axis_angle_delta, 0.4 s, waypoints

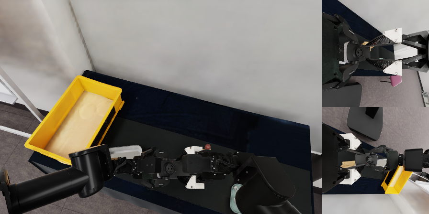R 451 35 209, 8 48 -87, 92 29 25, 52. L 444 70 192, 38 -63 -68, -92 -29 -25, 76. Camera 179 20 1058, 51 17 -84, 31 -95 0

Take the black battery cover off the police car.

right position: 0.0 0.7 -1.3; rotation: -0.04 -0.07 -1.00 0.4; gripper: 5.2
left position: 0.0 0.0 0.0; gripper: 3.6
